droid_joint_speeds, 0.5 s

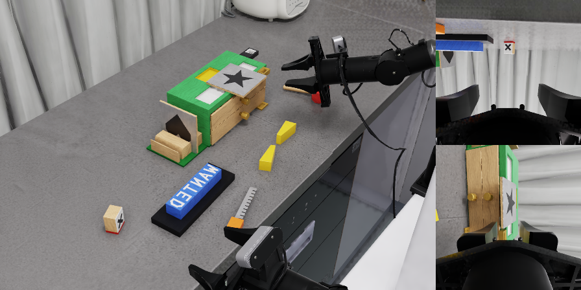R joints 21 71 -32 5 -17 92, 357 -176 147, 90 30 -31, 32 1 95, 33. L joints 0 0 1 7 12 -9, 184 303 105, 99 2 -14, -2 100 -3, 89. Camera -188 752 806, 49 -60 -63, -78 -63 0

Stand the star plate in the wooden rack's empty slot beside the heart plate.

[0.03, 0.24, 0.09, 0.05, -0.46, -0.05, 0.64, 0.00, 0.00, 0.00, 0.00, 0.00, 0.00, 0.00]
